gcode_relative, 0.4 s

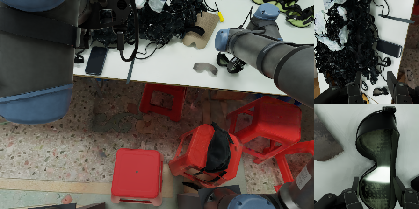R 612 -498 31, -3 -2 -100, 61 -79 0, 51. L 483 89 441, 65 6 -76, -76 5 -64, 39. Camera 98 -20 776, 41 -10 -91, -10 -99 6

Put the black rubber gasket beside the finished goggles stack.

T1 G91 G1 X-0.3 Y-0.1 Z-0.1 A0.0 B-0.3 C0.0 S69.9
T2 G91 G1 X0.0 Y0.0 Z0.0 A0.0 B0.0 C0.0 S39.5
